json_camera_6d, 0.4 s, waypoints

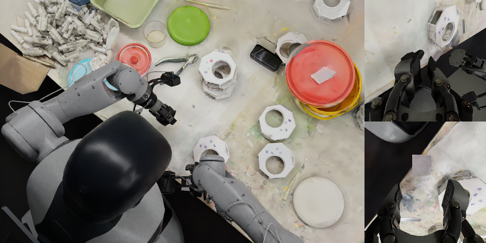R 35 193 1781, -20 18 96, 1 -98 19, 71. L -34 -4 1786, 58 51 63, 56 32 -77, 6. Camera 1858, 0 -19 -98
{"right": {"position": [0.035, 0.193, 1.781], "rotation": [-0.979, -0.047, -0.198, 0.009, -0.982, 0.189], "gripper": 0.071}, "left": {"position": [-0.034, -0.004, 1.786], "rotation": [0.593, -0.799, 0.099, 0.557, 0.319, -0.767], "gripper": 0.006}}

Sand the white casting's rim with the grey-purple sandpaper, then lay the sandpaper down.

{"right": {"position": [0.034, 0.195, 1.781], "rotation": [-0.978, -0.042, -0.203, 0.003, -0.982, 0.191], "gripper": 0.072}, "left": {"position": [-0.034, -0.004, 1.786], "rotation": [0.600, -0.794, 0.095, 0.548, 0.322, -0.772], "gripper": 0.007}}
